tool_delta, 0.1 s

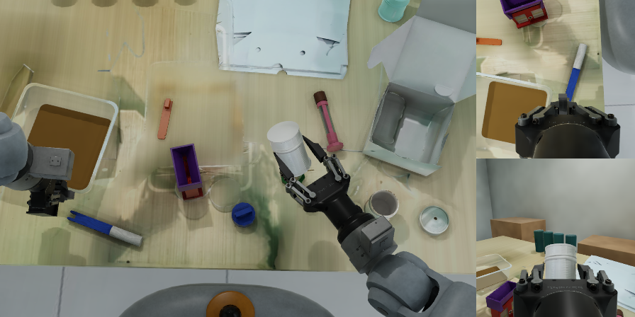R 92 1022 365, -54 17 82, 84 0 55, 57. L -321 1112 306, 8 100 4, -8 5 -100, 14. Camera 1251, 0 95 32, 100 0 0

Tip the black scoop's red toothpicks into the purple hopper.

R500500500500500500460 L483511510498494502486
